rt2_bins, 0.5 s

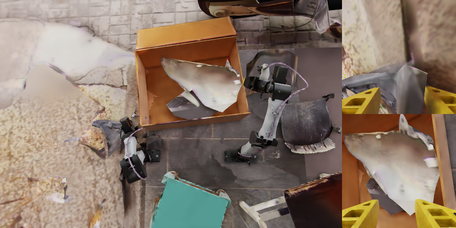R 381 -294 340, 45 51 -74, 0 -83 -56, 36. L 208 419 7, 42 31 -86, -38 -80 -47, 44. Camera 13 11 1443, 18 8 -98, 1 -100 -8

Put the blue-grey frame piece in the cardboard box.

0 128 128 128 128 128 128 158 128 128 128 128 128 128 136
